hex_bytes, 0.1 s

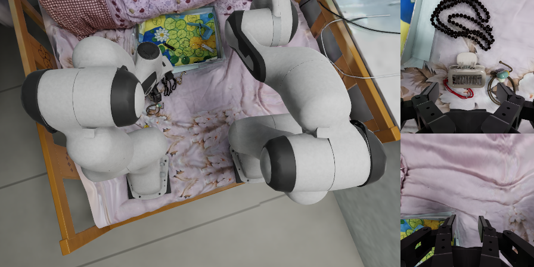R 191 945 475, 3 100 -1, 9 -1 -100, 34. L -211 1148 361, -16 98 -8, 53 1 -85, 85. Camera 1214, 0 99 16, 100 0 0

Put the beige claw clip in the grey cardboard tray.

8008008008008008009AB800800800800800800004
